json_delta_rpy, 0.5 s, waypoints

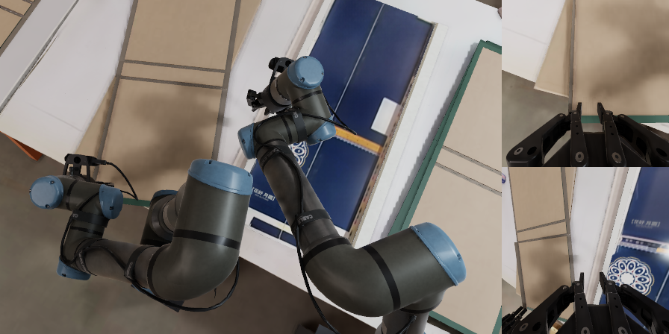R 537 237 157, 0 34 -94, 28 -90 -32, 35. L 136 565 59, 31 8 -95, 35 -94 3, 35. Camera 70 28 1266, 26 13 -96, 46 -89 0

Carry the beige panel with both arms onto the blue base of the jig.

{"right": {"position": {"x": 19.8, "y": 131.6, "z": -77.0}, "rotation": {"roll": 3.9, "pitch": 6.2, "yaw": 5.2}}, "left": {"position": {"x": 81.2, "y": 75.0, "z": 17.8}, "rotation": {"roll": -19.3, "pitch": 5.4, "yaw": -3.7}, "grip": 0.40}}
